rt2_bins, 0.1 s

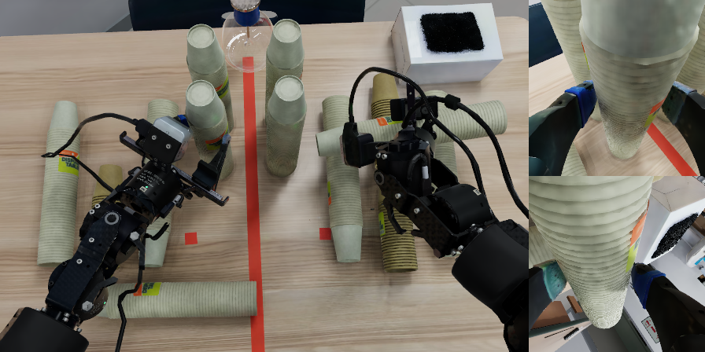R 418 -257 115, 55 -38 -74, 82 9 56, 51. L 414 49 164, 78 -56 -29, -59 -81 -1, 51. Camera 131 -12 818, 31 -2 -95, -5 -100 0

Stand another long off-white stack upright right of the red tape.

0 128 128 128 128 128 128 149 128 128 128 128 128 128 137
